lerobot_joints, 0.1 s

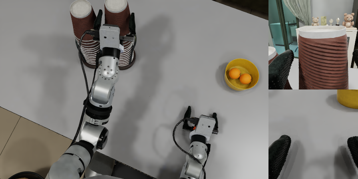R joints -5 -3 -2 18 3 10 7, 387 -138 21, 95 13 -30, 13 -99 -1, 78. L joints -44 4 12 3 6 38 13, 468 204 302, 95 27 15, 28 -96 -2, 78. Camera 67 -16 961, 31 13 -94, 38 -92 0
{"right_j1.pos": -4.9, "right_j2.pos": -3.5, "right_j3.pos": -1.8, "right_j4.pos": 17.6, "right_j5.pos": 2.7, "right_j6.pos": 10.3, "right_j7.pos": 6.5, "right_grip.pos": 100, "left_j1.pos": -44.3, "left_j2.pos": 3.8, "left_j3.pos": 12.5, "left_j4.pos": 2.7, "left_j5.pos": 6.2, "left_j6.pos": 37.9, "left_j7.pos": 13.1, "left_grip.pos": 100}

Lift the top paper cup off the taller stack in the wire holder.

{"right_j1.pos": -4.9, "right_j2.pos": -3.5, "right_j3.pos": -1.8, "right_j4.pos": 17.6, "right_j5.pos": 2.7, "right_j6.pos": 10.3, "right_j7.pos": 6.5, "right_grip.pos": 100, "left_j1.pos": -47.3, "left_j2.pos": 5.2, "left_j3.pos": 14.2, "left_j4.pos": 11.2, "left_j5.pos": 5.0, "left_j6.pos": 32.3, "left_j7.pos": 12.4, "left_grip.pos": 100}
